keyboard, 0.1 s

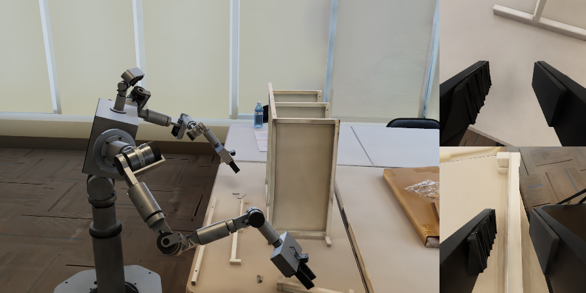R 303 939 1256, 65 74 -20, -30 1 -95, 36. L 80 902 2146, 56 81 15, 25 0 -97, 45. Base. Head -20 45. Camera 996, 0 34 94, 100 0 0

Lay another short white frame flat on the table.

R> f6 x9
